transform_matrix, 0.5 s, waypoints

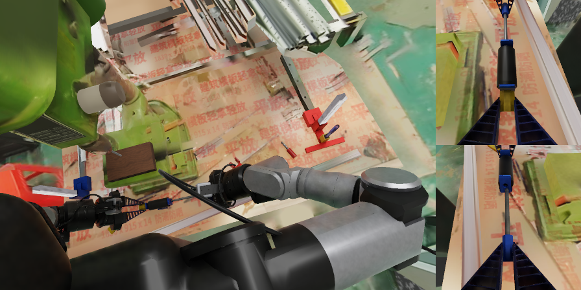R 181 -138 48, 10 73 -67, 99 -12 1, 16. L 207 77 50, -9 -74 -66, -99 13 -1, 22. Camera 74 -247 843, 31 1 -95, -31 -94 -11
right matrix: 0.074 0.992 0.101 0.181 0.669 -0.125 0.732 -0.138 0.739 0.014 -0.673 0.048; gripper: 0.016
left matrix: -0.091 -0.991 -0.095 0.207 -0.658 0.132 -0.741 0.077 0.747 -0.005 -0.665 0.050; gripper: 0.022

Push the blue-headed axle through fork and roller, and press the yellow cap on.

right matrix: 0.080 0.992 0.102 0.182 0.659 -0.129 0.741 -0.135 0.748 0.008 -0.664 0.047; gripper: 0.000
left matrix: -0.087 -0.991 -0.099 0.205 -0.649 0.132 -0.749 0.072 0.755 -0.001 -0.655 0.053; gripper: 0.000
